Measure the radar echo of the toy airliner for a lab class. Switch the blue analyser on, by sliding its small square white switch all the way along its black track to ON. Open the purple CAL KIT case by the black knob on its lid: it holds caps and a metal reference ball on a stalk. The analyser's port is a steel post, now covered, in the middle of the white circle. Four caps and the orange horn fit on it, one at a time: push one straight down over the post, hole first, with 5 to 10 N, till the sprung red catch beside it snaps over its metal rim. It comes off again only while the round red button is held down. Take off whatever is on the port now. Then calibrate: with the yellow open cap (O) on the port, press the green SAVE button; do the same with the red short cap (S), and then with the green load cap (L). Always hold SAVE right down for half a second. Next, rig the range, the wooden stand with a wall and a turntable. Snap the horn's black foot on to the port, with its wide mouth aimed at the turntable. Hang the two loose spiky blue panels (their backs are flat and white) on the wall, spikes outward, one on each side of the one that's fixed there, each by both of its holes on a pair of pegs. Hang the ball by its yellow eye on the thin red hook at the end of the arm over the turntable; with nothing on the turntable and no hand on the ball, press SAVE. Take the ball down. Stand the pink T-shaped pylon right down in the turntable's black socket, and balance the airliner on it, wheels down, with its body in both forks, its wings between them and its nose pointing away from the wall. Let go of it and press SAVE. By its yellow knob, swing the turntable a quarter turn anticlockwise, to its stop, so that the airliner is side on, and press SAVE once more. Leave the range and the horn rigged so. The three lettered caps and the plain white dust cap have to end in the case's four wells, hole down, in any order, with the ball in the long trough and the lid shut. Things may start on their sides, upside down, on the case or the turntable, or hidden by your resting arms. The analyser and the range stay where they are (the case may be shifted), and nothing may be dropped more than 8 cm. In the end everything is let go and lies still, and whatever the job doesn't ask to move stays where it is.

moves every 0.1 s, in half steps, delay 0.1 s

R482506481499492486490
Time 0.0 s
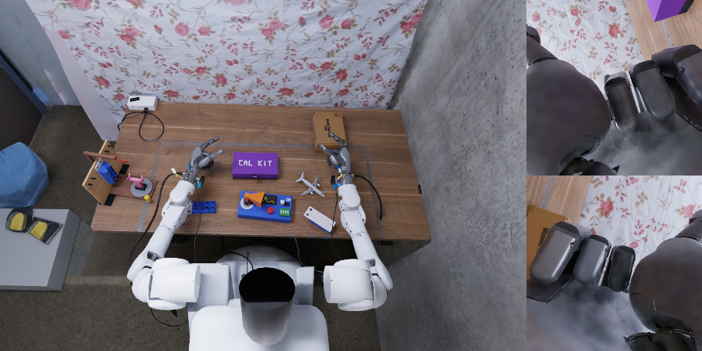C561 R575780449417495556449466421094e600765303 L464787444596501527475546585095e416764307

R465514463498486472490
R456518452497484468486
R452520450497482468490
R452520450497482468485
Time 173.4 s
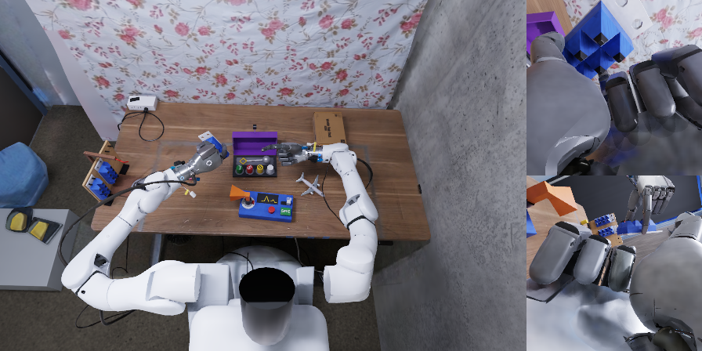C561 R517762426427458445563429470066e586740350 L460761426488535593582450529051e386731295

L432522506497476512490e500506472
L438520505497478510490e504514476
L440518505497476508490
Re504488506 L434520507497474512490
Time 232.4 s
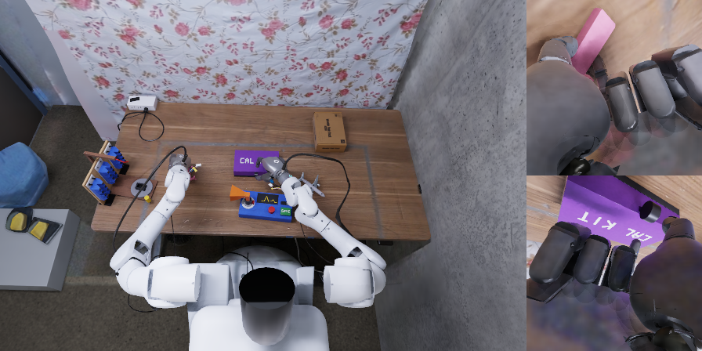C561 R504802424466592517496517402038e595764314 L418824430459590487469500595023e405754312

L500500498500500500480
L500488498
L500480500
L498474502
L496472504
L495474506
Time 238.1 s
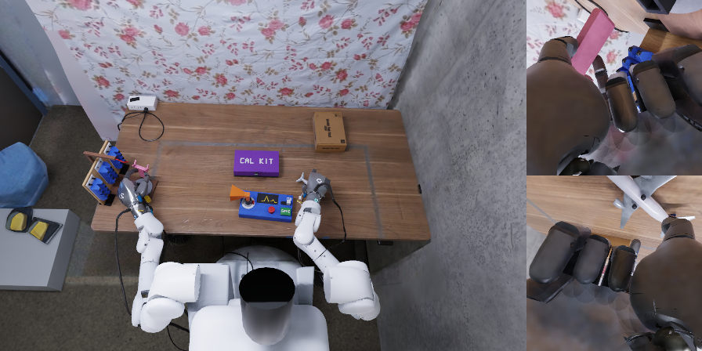C561 R561810418506593536437532429037e588773289 L378802420515553584404487526023e422770279

L486500473501490486490
Re491504491 L490506479501492490490
Re491504491 L493512483499494492490
L495514484500494494490
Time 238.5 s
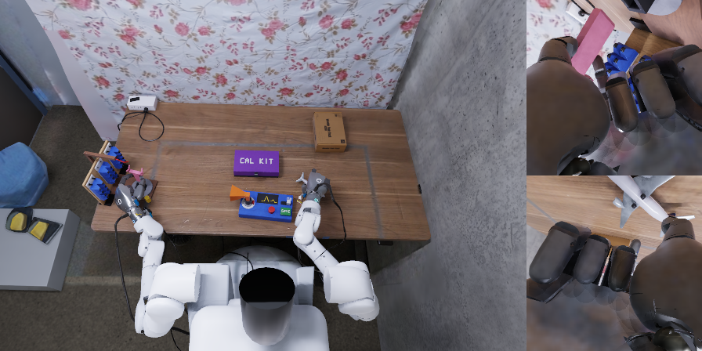C561 R561810418506593536437532429037e587773289 L375802415514551585402495519023e425770275

L495512486500496494490
L497512488500496494490
L495512488500496494490
L497510488500496496490
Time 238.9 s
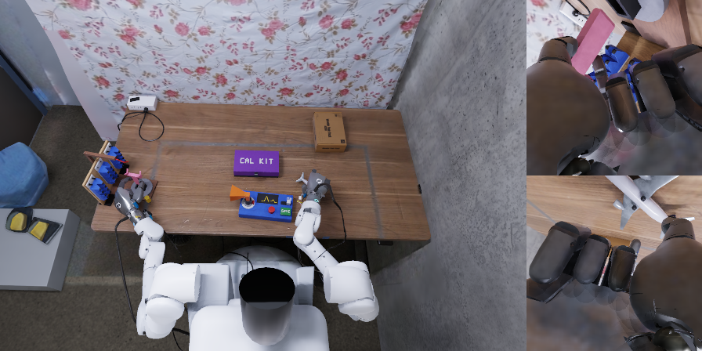C561 R561810418506593536437532429037e587773288 L373804413513551585401499516023e426771274

L497506492
L500504496
hold
hold
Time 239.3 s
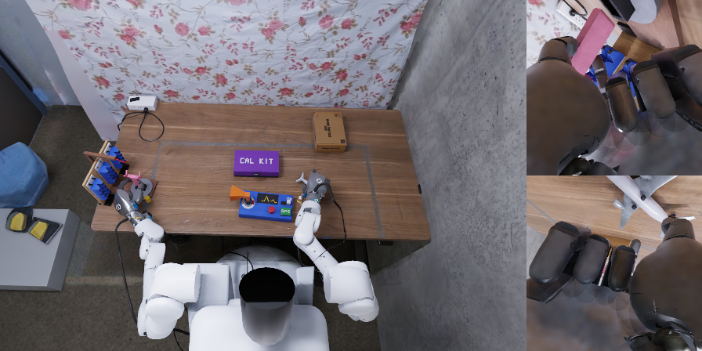C561 R561810418506593536437532429037e586773288 L373805411512551585401500514023e427771273

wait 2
L502508498
L504514498
L504512500
L504504504
L504498504
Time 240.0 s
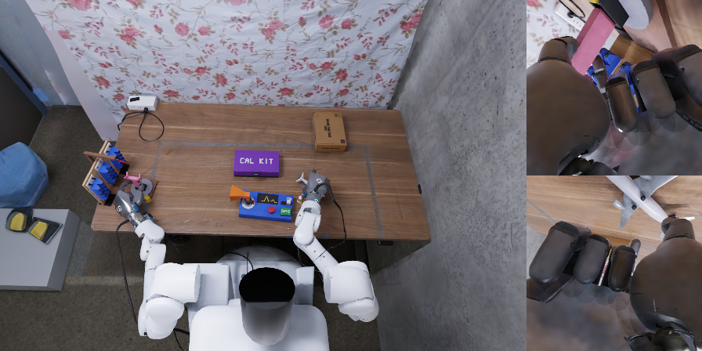C561 R561810418506593536437532429037e586773288 L373807411512551585401501514023e427771274

L504498502
L504498502
L502504502
L502508502
L500514500
L500514500
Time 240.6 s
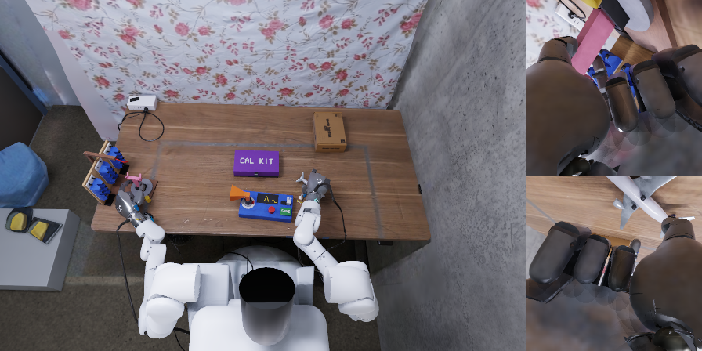C561 R561810418506593536437532429037e586773288 L373807411512551585401500514023e427771274

L500518500
L500520500
L500520498
L500518498
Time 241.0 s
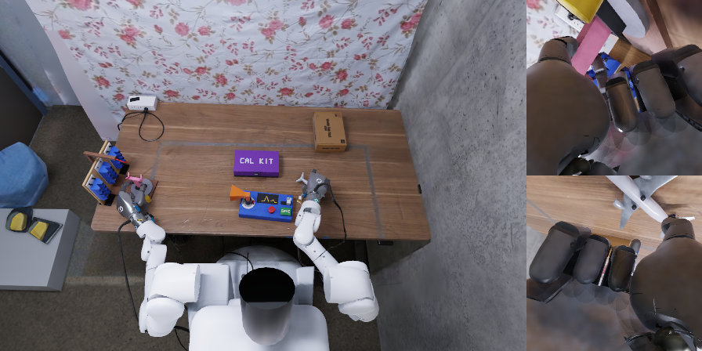C561 R561810418506593536437532429037e586773288 L373810411512550586401500514023e428771276

L500518498
L500518498
L500512498
L500508498
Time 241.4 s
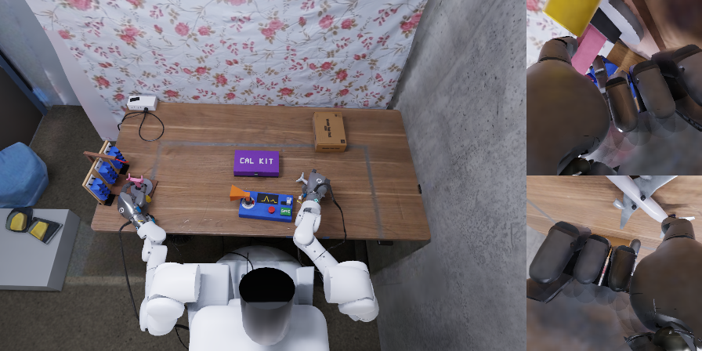C561 R561810418506593536437532429037e586773288 L373812411512550586401500514023e428771277

L500506498
L500504498
L500504498
L500506498
L500504498
L500504498
L500504498
L500504498
L500504498
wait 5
L500500500
hold
hold
